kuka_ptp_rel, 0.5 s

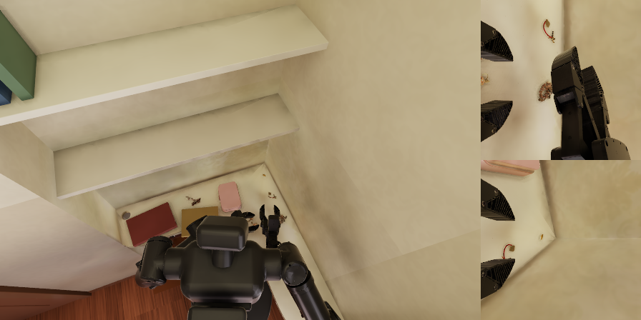R joints 48 -27 11 -146 -20 19 -32, 331 -206 135, 91 -3 -40, -3 -100 0, 49. L joints 1 25 -49 -130 3 49 -17, 276 -131 77, 31 -79 -53, -93 -37 1, 50. Camera -134 -50 1417, 51 0 -86, 1 -100 1

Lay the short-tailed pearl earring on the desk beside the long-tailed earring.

R: GRIP(48.8)
L: PTP_REL {A1 0.84, A2 0.17, A3 0.88, A4 -3.23, A5 -0.93, A6 2.39, A7 -0.83}
L: GRIP(70.3)
